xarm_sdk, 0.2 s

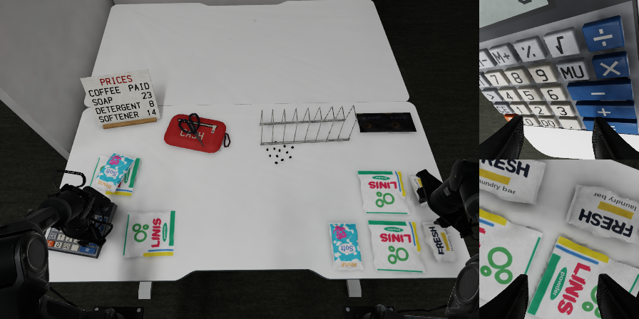R 258 -470 143, 7 -21 -98, -94 -33 0, 51. L 225 451 54, -8 41 -91, -48 -81 -33, 52. Camera 14 -7 861, 48 2 -88, 0 -100 -2
right.set_servo_cartesian([258.4, -470.5, 143.3, 179.8, -12.6, -70.4])
right.set_gripper_position(438)
left.set_servo_cartesian([225.1, 451.4, 53.9, -160.1, 15.5, -25.1])
left.set_gripper_position(441)

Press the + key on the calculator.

right.set_servo_cartesian([258.4, -470.4, 143.4, 179.9, -12.7, -70.4])
right.set_gripper_position(443)
left.set_servo_cartesian([221.7, 448.8, 38.6, -160.5, 16.0, -25.4])
